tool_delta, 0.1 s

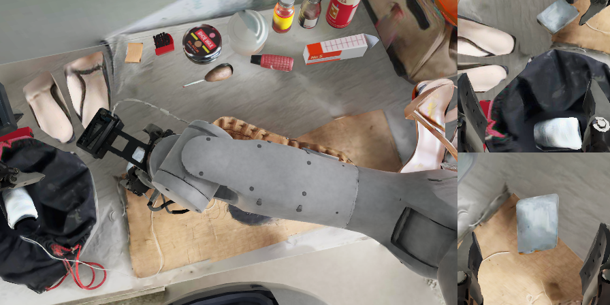R -147 875 225, -44 86 25, 50 0 87, 90. L -291 762 215, 64 70 30, 42 1 -91, 89. Camera 956, 0 96 26, 100 0 0

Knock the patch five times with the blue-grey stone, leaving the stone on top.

R491503525500499499488 L500500500500500500501
